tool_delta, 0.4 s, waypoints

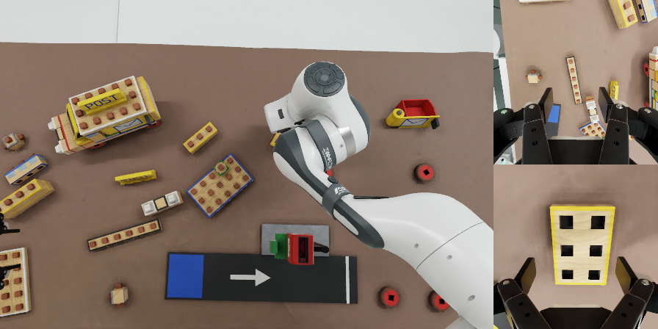R 146 849 223, 1 100 -1, -87 2 49, 87. L -399 585 -61, 0 100 -1, -12 1 99, 57. Camera 878, 2 99 15, 100 -2 0

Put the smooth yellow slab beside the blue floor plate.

R496506519499499501501 L500500500500500500501
